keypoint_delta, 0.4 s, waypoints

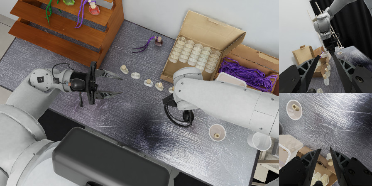R 169 741 134, 15 99 4, -98 16 -10, 32. L -66 634 177, 99 -6 -10, -7 38 -92, 47. Camera 823, 0 97 23, 100 0 0

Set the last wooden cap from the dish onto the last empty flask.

R514492444508499500499502500 L500500500500501496501498504
